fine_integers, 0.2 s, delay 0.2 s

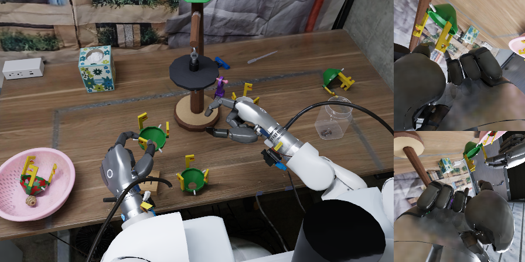R 381 37 291, 24 86 -45, -97 17 -19, 30, tips -78 -133 233, -76 -175 234, -35 -137 137, -14 -139 133, 0 -145 126. L 394 206 239, 78 -46 -43, 55 83 11, 23, tips -79 142 214, -78 175 215, -43 145 119, -22 148 118, -5 154 112. Camera -173 166 968, 61 -11 -78, -17 -99 0
38118,3734,29107,-14464,15257,6715,3010,-7751,-13337,23346,-7566,-17489,23391,-3475,-13691,13710,-1400,-13895,13320,32,-14487,12597,39370,20622,23943,6521,19126,-2585,2325,-7870,14233,21436,-7758,17532,21478,-4282,14485,11912,-2226,14821,11750,-529,15412,11214

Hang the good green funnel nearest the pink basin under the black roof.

37736,4773,25026,-13953,15108,6882,2711,-7672,-13466,23318,-7490,-17346,23357,-3475,-13691,13710,-1400,-13896,13319,30,-14492,12592,36489,18450,27168,7294,18583,-2618,559,-7868,14233,21436,-7757,17533,21478,-4281,14484,11914,-2224,14818,11755,-531,15417,11209
